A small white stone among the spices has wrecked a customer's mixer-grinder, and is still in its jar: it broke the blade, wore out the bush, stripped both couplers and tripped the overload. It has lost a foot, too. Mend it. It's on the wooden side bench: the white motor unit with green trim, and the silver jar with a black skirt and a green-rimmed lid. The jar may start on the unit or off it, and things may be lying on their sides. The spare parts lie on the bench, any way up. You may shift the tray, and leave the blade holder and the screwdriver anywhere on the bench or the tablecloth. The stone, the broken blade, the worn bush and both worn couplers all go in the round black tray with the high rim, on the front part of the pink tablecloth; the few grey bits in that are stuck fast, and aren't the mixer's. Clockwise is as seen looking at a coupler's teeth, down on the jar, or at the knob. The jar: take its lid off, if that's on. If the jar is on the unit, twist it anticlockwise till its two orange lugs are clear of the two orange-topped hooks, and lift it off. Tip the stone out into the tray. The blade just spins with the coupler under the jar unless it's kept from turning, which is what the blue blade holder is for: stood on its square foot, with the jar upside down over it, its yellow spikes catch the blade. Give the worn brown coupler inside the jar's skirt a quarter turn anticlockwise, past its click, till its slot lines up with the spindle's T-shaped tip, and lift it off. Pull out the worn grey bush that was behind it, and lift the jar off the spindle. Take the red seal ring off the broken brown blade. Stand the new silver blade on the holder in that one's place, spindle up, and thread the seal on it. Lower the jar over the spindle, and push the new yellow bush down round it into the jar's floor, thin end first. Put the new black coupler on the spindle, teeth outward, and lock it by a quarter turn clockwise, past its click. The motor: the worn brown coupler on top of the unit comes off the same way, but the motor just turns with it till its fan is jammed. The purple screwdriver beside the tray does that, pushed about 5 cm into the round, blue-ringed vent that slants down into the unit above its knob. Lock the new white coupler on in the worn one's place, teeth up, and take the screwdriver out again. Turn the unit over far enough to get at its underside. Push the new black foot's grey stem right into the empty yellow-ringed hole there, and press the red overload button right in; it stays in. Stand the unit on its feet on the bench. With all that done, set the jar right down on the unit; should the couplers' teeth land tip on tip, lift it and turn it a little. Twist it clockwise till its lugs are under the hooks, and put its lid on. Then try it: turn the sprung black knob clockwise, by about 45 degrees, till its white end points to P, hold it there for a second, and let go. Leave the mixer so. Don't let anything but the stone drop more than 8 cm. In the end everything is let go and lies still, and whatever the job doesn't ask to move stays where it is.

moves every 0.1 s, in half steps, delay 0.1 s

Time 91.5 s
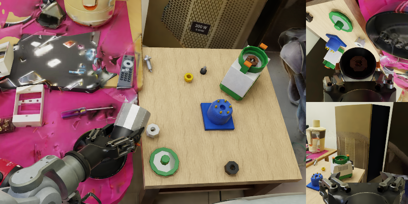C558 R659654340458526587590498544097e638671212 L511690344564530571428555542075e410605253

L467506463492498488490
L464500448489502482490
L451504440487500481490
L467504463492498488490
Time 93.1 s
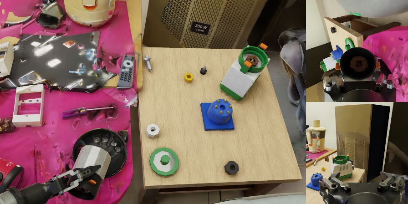C558 R659654340458526587590498544097e638671212 L491696319571549551447584494075e416602215

L510484520468502507490
L511486518467502509490
L510484520469504510490
L511486518467504509490
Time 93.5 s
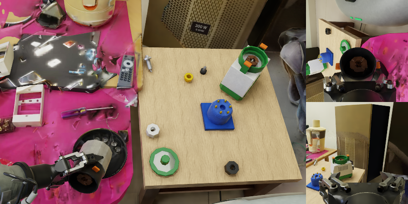C558 R659654340458526587590498544097e638671212 L492696322568563537442577475075e415603219

L509486519467502509490
L507488519466502511490
L502492514481502507490
L502492514484502506490
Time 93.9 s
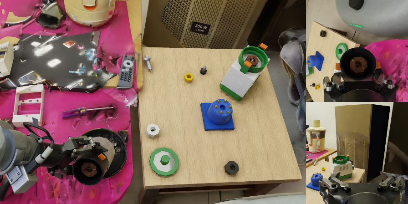C558 R659654340458526587590498544097e638671212 L493694325564574522437567460075e411604232

L500498509477500507490
L503490517481500507490
L500494515480500506490
L501494516475500506490
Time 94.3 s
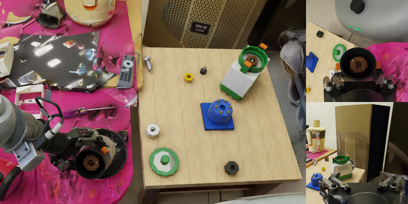C558 R659654340458526587590498544097e638671212 L494694325560580506434554448075e410604244

L501494518477500507490
L498494514489500504490
L498496508
L498498504
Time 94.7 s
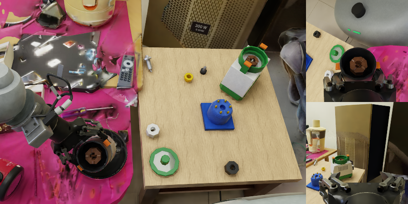C558 R659654340458526587590498544097e638671212 L494694327558581500432548444075e409604253

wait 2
L526488514496494498490
L552480526490488498490
L564476529487490499490
L562480528487492499490
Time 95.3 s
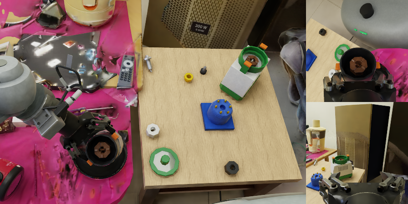C558 R659654340458526587590498544097e638671212 L504690332559581498437544436075e410603261

L562482533487490499490
L559486534489490499490
L562488533489490499490
L564488534489490499490
